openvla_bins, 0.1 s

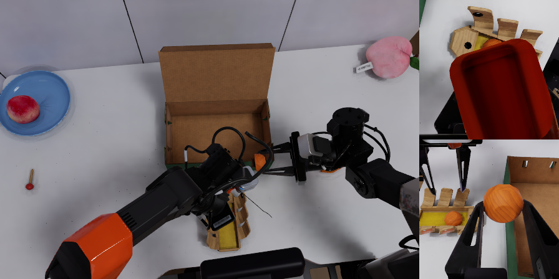R 115 49 738, -97 13 18, -6 -94 32, 37. L 35 149 759, 36 31 88, 42 79 -45, 42. Camera 870, 0 -34 -94

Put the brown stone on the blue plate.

121 129 128 128 124 130 71 125 125 127 120 137 105 113
